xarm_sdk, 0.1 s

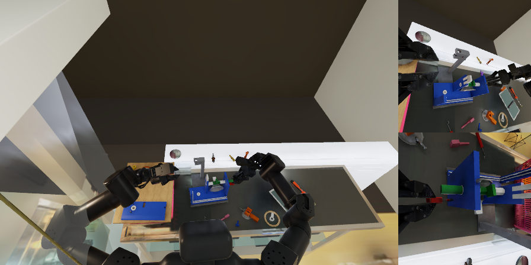R 531 -236 71, -8 50 -86, 99 12 -2, 10. L 466 110 287, 47 -55 -69, -88 -20 -44, 22. Camera -85 24 1179, 68 -4 -73, -3 -100 2
right.set_servo_cartesian([530.6, -236.0, 70.9, -178.6, -30.5, 95.9])
right.set_gripper_position(83)
left.set_servo_cartesian([465.9, 109.9, 286.5, -147.4, -35.6, -97.3])
left.set_gripper_position(180)

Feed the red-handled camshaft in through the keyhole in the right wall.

right.set_servo_cartesian([529.9, -227.4, 70.9, -178.7, -30.6, 96.0])
right.set_gripper_position(0)
left.set_servo_cartesian([466.1, 109.8, 286.6, -147.5, -35.5, -97.2])
left.set_gripper_position(184)
